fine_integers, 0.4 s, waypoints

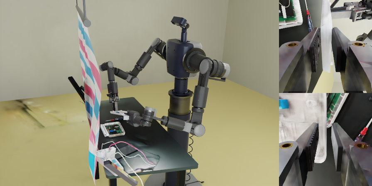R 512 -36 110, 3 48 -88, 40 -81 -43, 17. L 484 146 137, 5 -96 -26, -13 -27 96, 14. Camera 943 1678 878, -32 -88 -34, -94 34 0
51204,-3619,10986,-25999,-5388,-1761,1685,48425,14570,13656,18364,-803,1342,1434

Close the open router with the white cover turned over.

52100,-6129,13634,-27402,-2428,-896,2258,48405,14544,13660,18362,-809,1337,0
